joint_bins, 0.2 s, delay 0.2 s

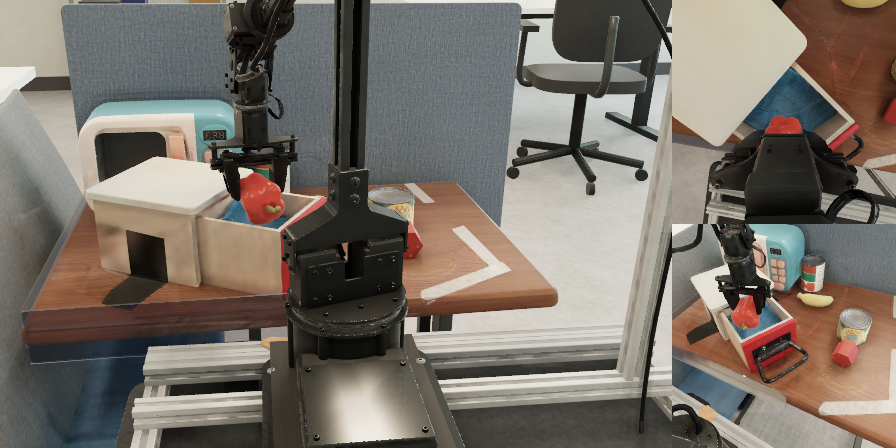R joints 16 -3 32 3 59 0, 245 75 117, 1 0 -100, 25 -97 0, 41. Camera -523 65 379, 92 -10 -38, -11 -99 0

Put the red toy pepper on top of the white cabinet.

131 124 117 127 144 138 124
